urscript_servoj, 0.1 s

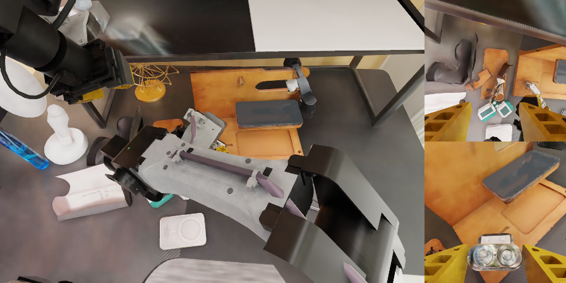R joints 62 131 105 -68 61 102, 329 38 112, 75 -43 -50, -55 -83 -12, 51. L joints -9 88 93 -69 4 -26, 351 213 251, 42 -13 -90, 24 -94 24, 47. Camera 61 2 552, 52 6 -85, 7 -100 -3
servoj([1.0782, 2.2948, 1.8347, -1.1785, 1.0570, 1.7801]) # right
rq_move(116) # right
servoj([-0.1496, 1.5402, 1.6228, -1.2068, 0.0719, -0.4589]) # left
rq_move(127) # left

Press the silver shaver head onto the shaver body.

servoj([1.0620, 2.2991, 1.8337, -1.1609, 1.0512, 1.7475]) # right
rq_move(146) # right
rq_move(125) # left
